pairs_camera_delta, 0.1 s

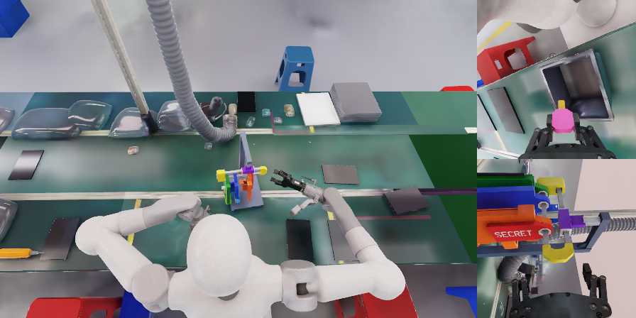R 164 77 1124, -91 -38 16, 6 -50 -86, 70. L -65 347 1101, 45 65 61, -81 1 59, 27. Camera 1244, 2 -55 -84

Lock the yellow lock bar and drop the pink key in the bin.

R: position x=+0 y=+0 z=+0 rotation rx=+0.0 ry=-0.1 rz=+0.0 grip=+1 | L: position x=+12 y=+14 z=+2 rotation rx=+0.5 ry=-0.4 rz=+5.9 grip=-27
